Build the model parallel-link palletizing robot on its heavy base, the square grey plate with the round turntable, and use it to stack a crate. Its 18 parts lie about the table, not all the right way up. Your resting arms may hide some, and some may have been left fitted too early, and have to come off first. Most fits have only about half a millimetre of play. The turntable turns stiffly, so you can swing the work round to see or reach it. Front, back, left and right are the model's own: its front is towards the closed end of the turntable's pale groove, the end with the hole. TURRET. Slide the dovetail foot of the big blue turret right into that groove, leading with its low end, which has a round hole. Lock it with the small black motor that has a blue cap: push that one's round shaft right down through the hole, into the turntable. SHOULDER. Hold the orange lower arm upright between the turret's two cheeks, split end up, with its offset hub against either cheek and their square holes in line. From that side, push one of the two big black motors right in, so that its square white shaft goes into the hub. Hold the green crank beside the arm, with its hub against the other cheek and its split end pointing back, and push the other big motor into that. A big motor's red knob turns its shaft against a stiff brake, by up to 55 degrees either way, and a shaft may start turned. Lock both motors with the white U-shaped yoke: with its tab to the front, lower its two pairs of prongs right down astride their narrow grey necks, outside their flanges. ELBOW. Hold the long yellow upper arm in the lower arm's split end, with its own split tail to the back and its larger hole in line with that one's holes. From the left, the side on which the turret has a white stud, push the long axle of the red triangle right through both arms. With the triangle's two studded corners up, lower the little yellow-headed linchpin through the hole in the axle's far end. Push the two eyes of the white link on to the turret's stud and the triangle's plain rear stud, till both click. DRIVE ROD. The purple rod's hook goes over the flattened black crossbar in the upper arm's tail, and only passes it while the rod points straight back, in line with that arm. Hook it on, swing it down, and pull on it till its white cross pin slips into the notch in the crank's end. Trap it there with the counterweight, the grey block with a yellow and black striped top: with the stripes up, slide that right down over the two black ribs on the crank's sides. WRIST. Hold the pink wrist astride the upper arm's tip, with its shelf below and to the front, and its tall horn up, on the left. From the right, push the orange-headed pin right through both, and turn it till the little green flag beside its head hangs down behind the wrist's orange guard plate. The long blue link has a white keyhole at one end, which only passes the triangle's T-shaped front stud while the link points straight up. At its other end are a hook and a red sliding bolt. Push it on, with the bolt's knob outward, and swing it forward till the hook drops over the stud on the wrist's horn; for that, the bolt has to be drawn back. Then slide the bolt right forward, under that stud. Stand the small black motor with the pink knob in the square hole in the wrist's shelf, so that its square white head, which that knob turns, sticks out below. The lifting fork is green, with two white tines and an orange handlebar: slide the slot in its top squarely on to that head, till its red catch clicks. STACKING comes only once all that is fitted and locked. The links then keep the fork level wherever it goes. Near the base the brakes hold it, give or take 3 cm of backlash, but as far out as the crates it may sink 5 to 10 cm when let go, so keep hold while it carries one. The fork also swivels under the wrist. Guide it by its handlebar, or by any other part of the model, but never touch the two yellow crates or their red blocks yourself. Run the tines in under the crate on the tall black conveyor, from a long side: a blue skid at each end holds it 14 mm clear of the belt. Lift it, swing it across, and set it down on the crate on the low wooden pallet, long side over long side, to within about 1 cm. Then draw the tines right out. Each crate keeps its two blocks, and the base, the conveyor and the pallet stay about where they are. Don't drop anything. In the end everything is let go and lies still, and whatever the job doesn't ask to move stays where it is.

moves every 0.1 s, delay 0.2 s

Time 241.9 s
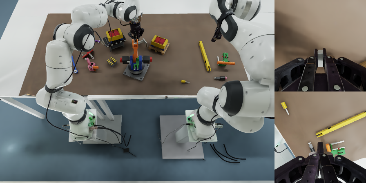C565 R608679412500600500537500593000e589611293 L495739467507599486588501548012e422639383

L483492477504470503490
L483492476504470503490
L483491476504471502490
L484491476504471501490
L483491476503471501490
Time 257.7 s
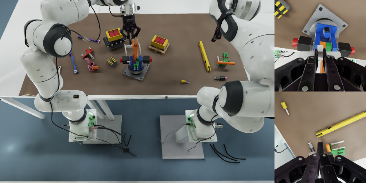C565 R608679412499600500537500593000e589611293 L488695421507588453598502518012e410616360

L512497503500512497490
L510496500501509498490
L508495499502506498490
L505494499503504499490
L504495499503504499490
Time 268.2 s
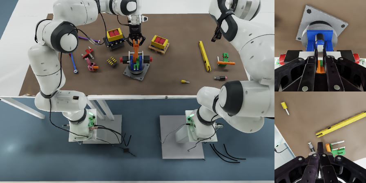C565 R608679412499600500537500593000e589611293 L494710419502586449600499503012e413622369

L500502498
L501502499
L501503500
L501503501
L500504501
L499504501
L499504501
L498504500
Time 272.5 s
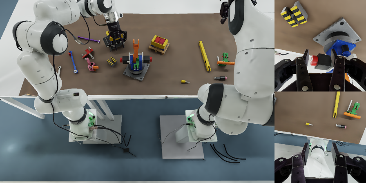C565 R599630395498600504599501514047e578615291 L465709424521582447592502539048e403614358

R493468485503521500500 L465499488495477502500
R493467485503522501500 L464499489494476502500
R494470487503520501500 L469498490495478501500
R496469486503521501500 L467498492494477501500
R498467485503522501500 L466499495493476501500
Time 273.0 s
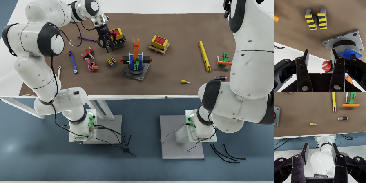C565 R597619390499600506599502489047e576615293 L450712422531579447581507558048e400611353

R499471487502520502500 L471497497493478501500
R505473485502520502500 L470498501492478501500
R511475483502522503500 L469498505490477501500
R513479484502519503500 L475496506491479500500
R518491485503520503500 L474497511489479499500
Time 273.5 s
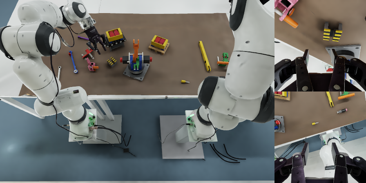C565 R597609384500600508594502466047e574615295 L435716423541576449566514573048e397610351

R521502486503522503500 L474499515487478499500
R520508488502520503500 L479499516488481498500
R518520490502521502500 L477500522487480497500
R515531491502523502500 L475500527486480497500
R511532493503521501500 L479498526486481497500
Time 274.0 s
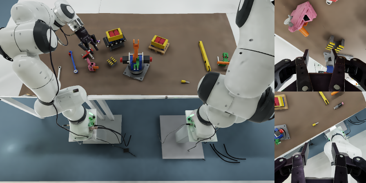C565 R604606380498600509584506445047e573615297 L421718425549572452549523584048e392612354

R509537495504522500500 L476498528486481497500
R506537496505521500500 L477497527486482497500
R503537498506521500500 L478496526486483497500
R501529498506516499500 L487494522489486496500
R501526498505514499500 L490493520490488496500
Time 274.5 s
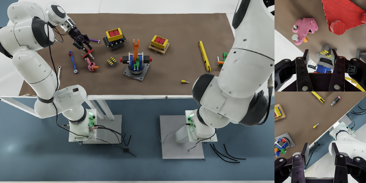C565 R608615380497600507568508427047e568617296 L409721432558566453532535588048e385617362

R500523498505512499500 L493492518491489497500
R500521499505512499500 L493491517492489497500
R501520500505511499500 L494490516493490497500
R501518500505510498500 L495490515493491497500
R500516499504509498500 L496490514493492497500
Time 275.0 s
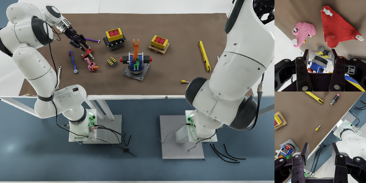C565 R609622381497600509558509419047e563621294 L403723436563562454523542588048e380621367

R500515499504509498500 L497490514494492497500
R500515499504508498500 L498490513494492497500
R500514499505508498500 L498490513494492496500
R500512499505507498500 L500489511495493496500
R499510498505505498500 L502489510496494497500
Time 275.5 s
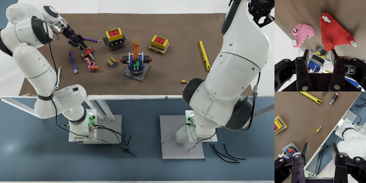C565 R610626382497600509552509415047e561622294 L400724439565560454519546587048e378624370

R499508498505504498500 L504488509497495497500
R499507498505504498500 L505487508497495497500
R499506498504504498500 L505487508497495497500
R499506498504504498500 L505487508497495497500
R499505497504503498500 L503490506498496498500
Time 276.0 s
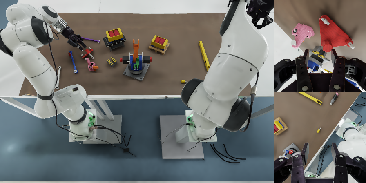C565 R610627382497600509550510414047e560623294 L399724439567559454517547586048e377625371

R498504496503502499500 L502494504498498498500
R499502497 L501498502
R500500498
hold
R501498501
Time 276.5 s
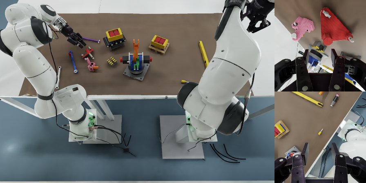C565 R609629381500599513548512413047e557626292 L399721441570556455515549586048e376625371

R501498502
R501499502
R501499502
R501499502
R501499502
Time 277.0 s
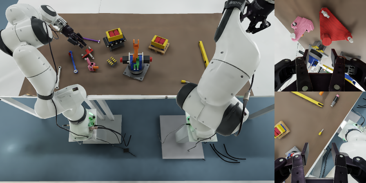C565 R609629381500599514547512413047e557627291 L400722441570556455516549586048e376626372

R501499502
R500498502
R500498501
R499497501
R499497500
R498497500
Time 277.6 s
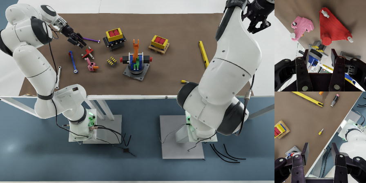C565 R610629381499599513547512413047e557626292 L400721441570556455515549586048e376626372

R498498499
R498499499
hold
R501515501500508501500 L487503505496495500500
R503529504500516502500 L475507511492491500500
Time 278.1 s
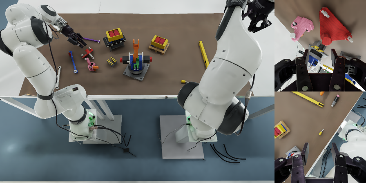C565 R610628381499599514548513413047e557626292 L400721441570556455515549586048e376626372

R505543507500524503500 L476513511492491500500
R507552509501528503500 L482520510494493499500
R509556507503530501500 L493519509496496498500
R510558505503531500500 L500514507497498498500
R511558503504532499500 L502508508
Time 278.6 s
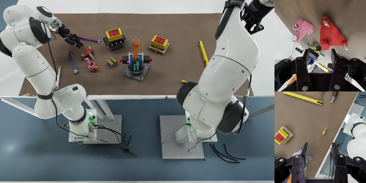C565 R610637385495599512529513405047e556627293 L393723442573554457508555583048e373628373

R511558502504532499500 L502504507
R512557502504532499500 L502502507
R513557502504532499500 L502502506
R514557503504533499500 L502503505
R514556503504533499500 L501504504
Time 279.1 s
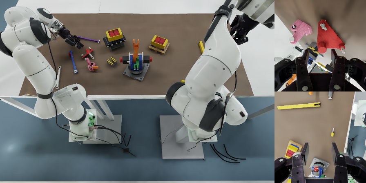C565 R612655388494599513494513401047e547634296 L393725443574553458507556582048e372630374

R515556502503533499500 L500504502
R516556502503532499500 L499502501
R518555502503532499500
R519555502503532499500
R520555501503533499500
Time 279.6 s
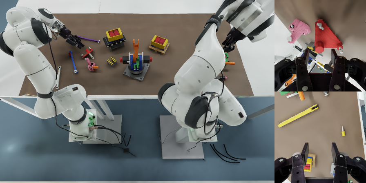C565 R613673392493598516459512409047e539641300 L394727444574552457508557582048e372632376

R520554500503533499500
R521554500503533498500
R522553500503533498500
R524553499502532498500
R525552498502532499500
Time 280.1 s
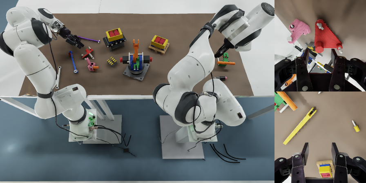C565 R614691396492598518429508430047e534648305 L394726445574552457508557582048e372632376

R526551498502533499500
R527550498502533499500e486530511
R527550498502533499500e487527510
R527547498502531499500
R525535495502524498500
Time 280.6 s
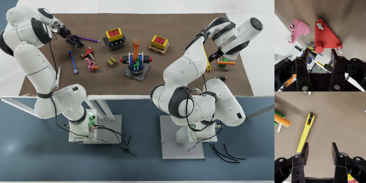C565 R616709400493598521409502459047e531653309 L394726445574552457508557582048e372632376

R524530494501521498500
R524525495501519498500
R523523496501518498500
R523519494501514497500
R523517494501511497500
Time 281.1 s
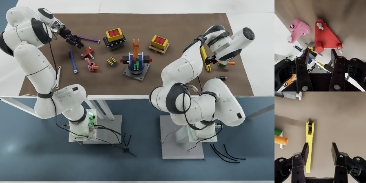C565 R618722402494597523402498482047e529656311 L394726445574552457508557582048e372632376

R522515494501508496500
R521514494501507496500 L501500498
R521514493501506496500 L501501498
R520513493501506497500 L501501498
R520513493501506497500
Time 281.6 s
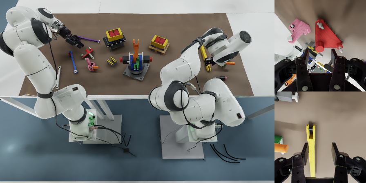C565 R619727403495597523401498489047e529657313 L394726444574552457508557582048e372632376

R520512493500505497500
R520510493500505497500
R520507493500505497500
R520505493501505497500
R519505493501505497500
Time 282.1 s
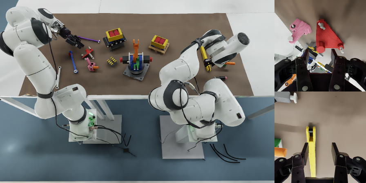C565 R619730403496597523400498490047e528658313 L394726444574552457508557582048e372631375

R519505493501504498500
R519505492500504498500
R516504492500504498500e498505508
R511503495e498505506
R505501498
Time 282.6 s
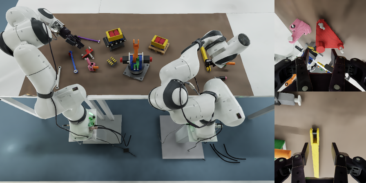C565 R622730402498597524400499493047e528658314 L394726444574552457507557582048e372631375

R502500499
hold
hold
R499508502 L508506497
R499516504 L514510493
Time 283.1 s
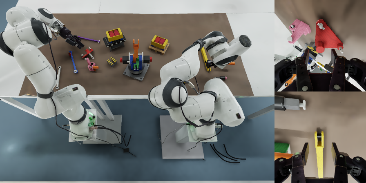C565 R624731402499597524400500495047e528659316 L394726444574552457507557582048e372631375

R500518503 L516511492
R500519502 L517510491
R500517503 L516508492
R500515503 L513506493
R499513503 L511504494
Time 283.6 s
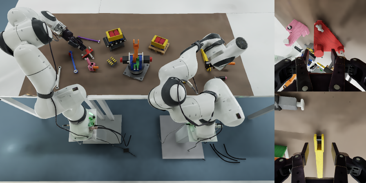C565 R624736403500597524400502495047e527660317 L398730442574552457508557582048e373630375

R499512503 L510503495
R498511503 L509503496
R497508503 L507502497
R497508503 L507502497
R497509504 L508503497
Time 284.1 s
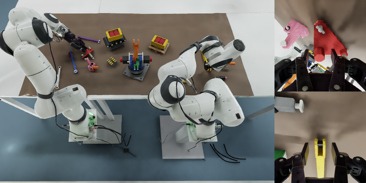C565 R624740403501597524400503495047e527661318 L401732440574552457507557582048e374629374

R497508504 L507502498
R497506504 L506501499
R497503503 L504499500
R496502504 L503498501
R496501504 L502498501
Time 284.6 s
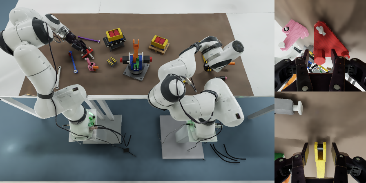C565 R625743403501597524400502495047e527660319 L403733439574552457507557582048e375629374

R496501504
R496501504
R497500504
R498500503
hold
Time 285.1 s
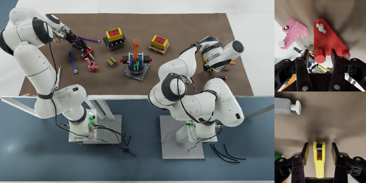C565 R624743404500597524400501495047e528659320 L403733439574552457508556582048e375628374

hold
hold
R501499499
R501499499
R501499499
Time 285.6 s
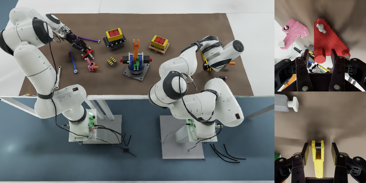C565 R623743405499597524400500495047e528657321 L403733439574552457508557582048e375628374

R501499499
R501499499
R501499499
R501499499
R501499499
R501499499
R501499499
R501499499
R501499498
R501499498
R501499498
R501500498500499499460 L500501501500500500460
R501500498500499499460 L500501501500500500460
R501500498500499499460 L500501500500500500460
R501500498500500499471 L500501500500500500468
R500500498500500499478 L500501500500500500477
R500500498500500499478 L500501500500500500477
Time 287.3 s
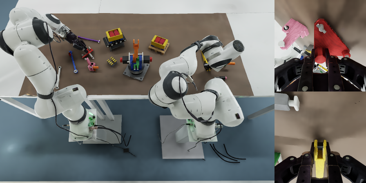C565 R623743405499597524400500494021e528657321 L403733439574552457508556582023e375628374

R500500498500500499478 L500501500500500500477
hold
hold
hold
hold
hold
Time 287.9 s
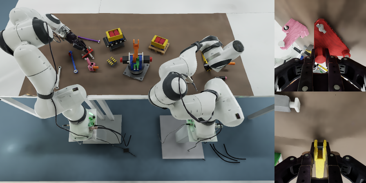C565 R624743404499597524400501494021e528658320 L403733439574552457508556582023e375628374

hold
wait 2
R500484501 L500486500
R499469502 L500471500
R494460504500493500490 L506459500505503495490
R488458508501485499490 L510448498509505491490
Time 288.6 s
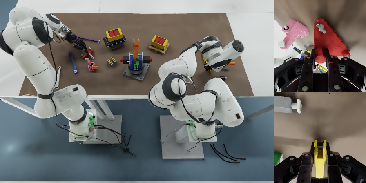C565 R624742404500597524400502494021e528658319 L403732439574552458508556582023e375628373

R484464509501478497490 L516447497514508487490
R483469509501473495490 L519451495518510485490
R483473508501472495490 L522457492519510483490
R483475508500471495490 L524461490520510482490
R482475508500471495490 L525463488520510482490
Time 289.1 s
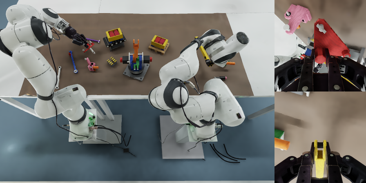C565 R621729406499597525404506474021e529657314 L409719441577549460519543588023e377624369

R482476509501471495490 L525464488520510482490
R481476509501471495490 L526464488521509483490
R481476509501471495490 L526463488521509483490
R481476508501471495490 L526463488522508483490
R481476509501471495490 L526463488522508483490
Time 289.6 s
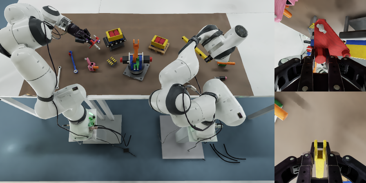C565 R614721408498597525420513442021e530657308 L419709440583541462536514592023e379620365

R482476509501471496490 L526463488522507483490
R482476509501471496490 L525463487522507484490
R482476509501471496490 L525464486522507484490
R482477509500471496490 L525464485523506484490
R481477509500471497490 L525465483523506484490
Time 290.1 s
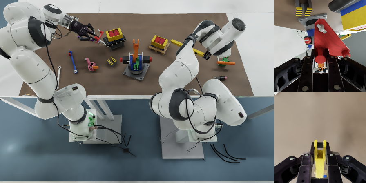C565 R607713411497597525446520418021e531655304 L430699439588533465543481588023e383617361

R481477510500471497490 L525466481524505484490
R481477511501471498490 L524467477524505485490
R481478511500471498490e518467494 L524467474524505485490
R480478511500470498490e520464495 L523469470524504485490
R480479511500470499490 L522470468525503486490
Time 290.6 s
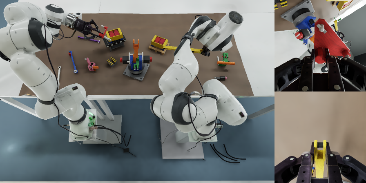C565 R601705413498596526480525405021e532654300 L440690436591525468541449576023e387613355

R480479513500470500490 L520473465525503486490
R481479513500470500490 L519474462525502486490
R483479514500470500490 L518475461525502486490
R483478515500470499490 L517476460526501486490
R483478515500470499490 L517477460526501487490
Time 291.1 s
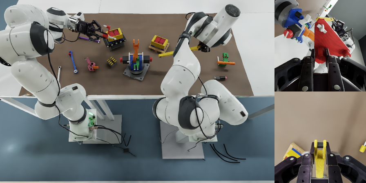C565 R593697415497596527517527405021e536651295 L448682427594516471531422555023e393609346

R483478515500471499490 L518477460526500487490
R483478515500471499490 L518477460526500487490
R484478515500471499490e530456504 L520477460526499488490
R484478515500470499490e531455504 L521479461526499488490
R484478516500470500490 L523479463526499489490
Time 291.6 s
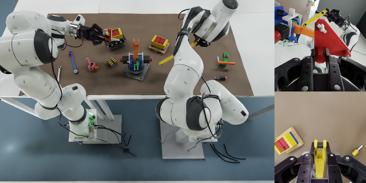C565 R586690418496596527550526418021e539646293 L455677416596508474515405529023e400606335

R484478517500470500490 L526481466521500491490
R485478518500470500490 L528482469517500493490
R486478519500470499490 L532485476511501496490
R486478519501470499490 L535487482507501498490
R486478519501471499490 L527490488505501499490
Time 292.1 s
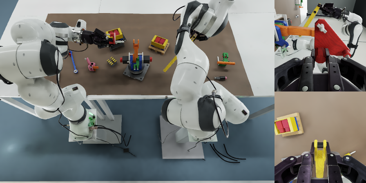C565 R579682420493596527578522441021e545639290 L463673406597502478503400505023e407605324

R487478519501471499490 L517493492504501500490
R487478518501471499490 L508493494503501500490
R487478519501470499490 L504493495503501500490
R488479519501472499490e535462514 L504492495503501500490
R490481519501475500490e534463514 L504492495503501500490
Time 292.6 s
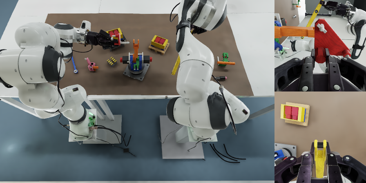C565 R572674423491596527595516473021e550634290 L469672404597502477502400503023e409605319

R492484518500478501490 L504493495
R497490516499485502490 L503494495
R500492516499487502490 L502496496
R501493516499488502490 L500497498
R501492516499488502490 L499499499
